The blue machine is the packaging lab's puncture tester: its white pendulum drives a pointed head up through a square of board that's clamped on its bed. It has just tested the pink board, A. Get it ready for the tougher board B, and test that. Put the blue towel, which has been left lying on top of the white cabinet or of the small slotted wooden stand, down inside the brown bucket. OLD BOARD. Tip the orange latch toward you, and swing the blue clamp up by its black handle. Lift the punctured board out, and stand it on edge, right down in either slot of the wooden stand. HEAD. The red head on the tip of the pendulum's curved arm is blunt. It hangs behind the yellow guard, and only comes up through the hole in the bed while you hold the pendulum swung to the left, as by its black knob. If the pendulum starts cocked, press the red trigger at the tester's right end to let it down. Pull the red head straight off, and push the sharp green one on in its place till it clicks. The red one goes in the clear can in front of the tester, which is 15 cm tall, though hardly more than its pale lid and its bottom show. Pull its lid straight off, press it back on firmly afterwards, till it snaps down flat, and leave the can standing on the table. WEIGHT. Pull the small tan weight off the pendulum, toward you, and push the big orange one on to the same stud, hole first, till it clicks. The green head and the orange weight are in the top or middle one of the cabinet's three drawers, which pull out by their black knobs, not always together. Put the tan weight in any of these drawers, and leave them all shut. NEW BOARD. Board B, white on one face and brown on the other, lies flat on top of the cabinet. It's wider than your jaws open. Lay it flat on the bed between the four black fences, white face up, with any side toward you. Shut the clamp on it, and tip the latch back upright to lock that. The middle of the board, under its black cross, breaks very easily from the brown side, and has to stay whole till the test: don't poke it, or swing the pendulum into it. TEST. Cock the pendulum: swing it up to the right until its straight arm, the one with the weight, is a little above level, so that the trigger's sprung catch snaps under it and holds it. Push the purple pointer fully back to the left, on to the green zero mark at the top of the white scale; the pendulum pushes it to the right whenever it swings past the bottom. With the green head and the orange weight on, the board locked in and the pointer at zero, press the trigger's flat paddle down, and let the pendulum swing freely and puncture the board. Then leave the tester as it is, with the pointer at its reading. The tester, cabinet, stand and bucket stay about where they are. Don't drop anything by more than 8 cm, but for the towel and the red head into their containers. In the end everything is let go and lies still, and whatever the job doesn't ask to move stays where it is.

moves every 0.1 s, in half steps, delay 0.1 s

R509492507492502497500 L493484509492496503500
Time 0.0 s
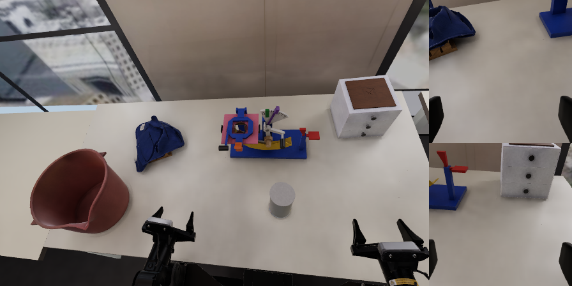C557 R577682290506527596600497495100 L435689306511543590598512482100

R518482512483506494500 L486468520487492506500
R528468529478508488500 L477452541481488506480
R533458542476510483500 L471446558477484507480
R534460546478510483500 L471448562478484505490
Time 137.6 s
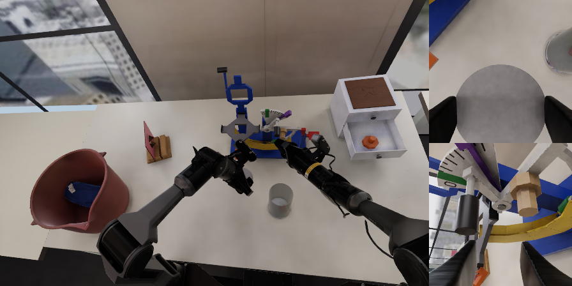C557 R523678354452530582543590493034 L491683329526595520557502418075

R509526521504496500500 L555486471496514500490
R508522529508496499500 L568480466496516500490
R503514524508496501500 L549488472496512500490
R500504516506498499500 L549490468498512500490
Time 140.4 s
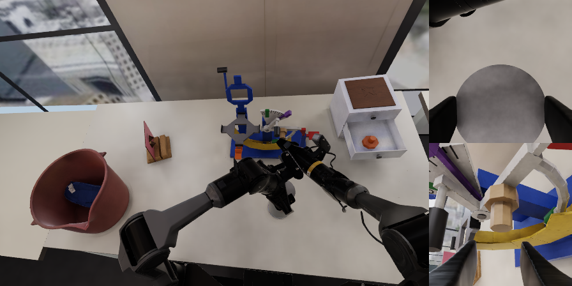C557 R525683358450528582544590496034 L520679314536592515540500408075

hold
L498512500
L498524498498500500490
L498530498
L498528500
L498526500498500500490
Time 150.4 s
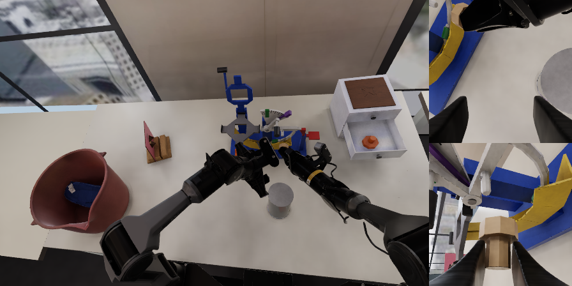C557 R525685351454533583537591485020 L505671330536587535536521409055

R549474508483530526490 L448470567537508508500
R547476508485528524490 L453474560533508508500
R551476508485530524490 L455472562535508508500
R554476510483532526490 L453472564537510510500
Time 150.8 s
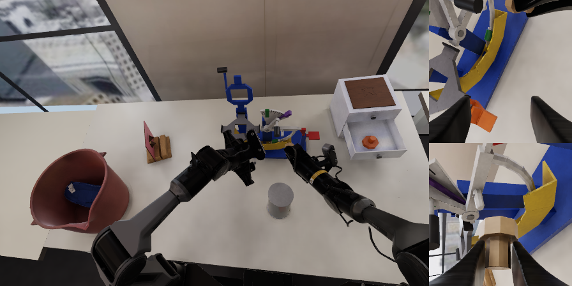C557 R530683350461536585525593472020 L497666341536580549532539414052

R550478510487528524490 L460476555533508508500
R550476510485530526490 L458474555535508510500
R554470512483532528490 L457472560539508509500
R548470514487528524490 L466478548531508508500
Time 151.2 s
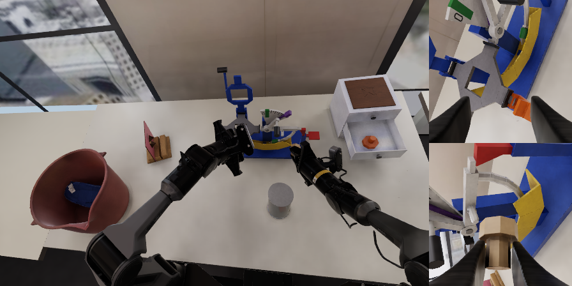C557 R534683349467542585511591460020 L490661350535570562528555421052

R553464518487530526490 L468476552535508510500
R557460521485532528490 L465474557539510509500
R567456524482538532490 L460472565546508511500
R572456526480540535490 L460468565550510512500
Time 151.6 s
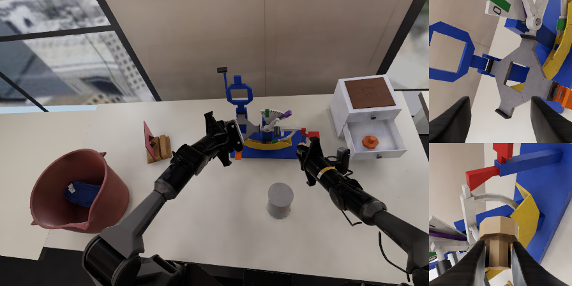C557 R539681350474548584495586449020 L483657359535558573522571433052

R576456527478540535490 L465468561550508510500
R578456529478538533490 L465470559550508514500
R584458532478538533490 L468474554548506512500
R591460533478540531490 L470480552548504514500
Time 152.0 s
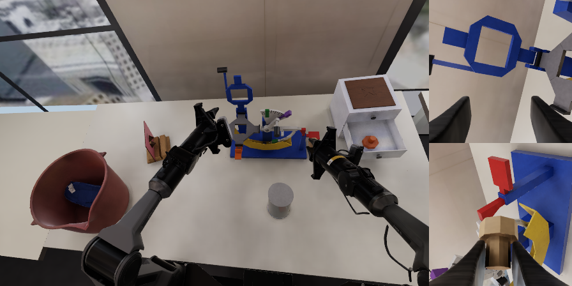C557 R549678353481556581470575441020 L476650370536537585517587455052

R599468534478538531490 L471486546546502515500
R605480534475538529490 L469486544546500513500
R576488525485528522490 L477494529529500509500
R573492521485526524490 L481494522531502508500
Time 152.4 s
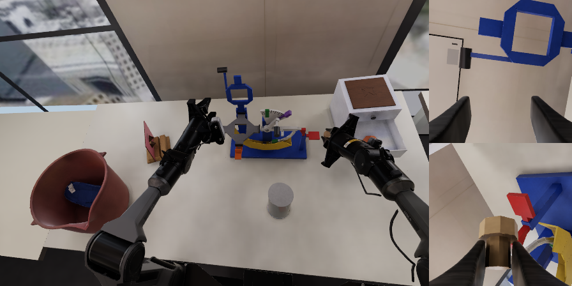C557 R561675357487565575449561439019 L471645377535516592511597479052

R583494524483530528490 L478494521536502512500
R596498527480534535490 L474492519540500513500
R598502525480534539490 L474492515540500513500
R589508520483534540490 L479494509534500512500
